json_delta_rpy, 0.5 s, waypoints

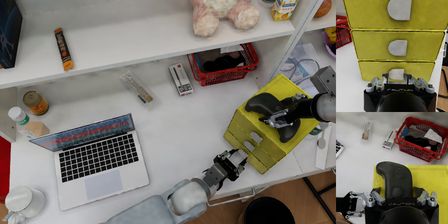R 465 -292 230, 45 24 -86, 48 -88 0, 80. L 407 -234 42, 43 -77 -47, -87 -48 0, 37. Camera 175 73 922, 45 -10 -89, -21 -98 0

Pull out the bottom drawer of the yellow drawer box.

{"right": {"position": {"x": -4.9, "y": -1.3, "z": -6.9}, "rotation": {"roll": -0.2, "pitch": 0.7, "yaw": 0.0}, "grip": 0.80}, "left": {"position": {"x": -16.6, "y": 31.2, "z": 1.0}, "rotation": {"roll": -0.1, "pitch": 0.0, "yaw": 0.0}, "grip": 0.00}}
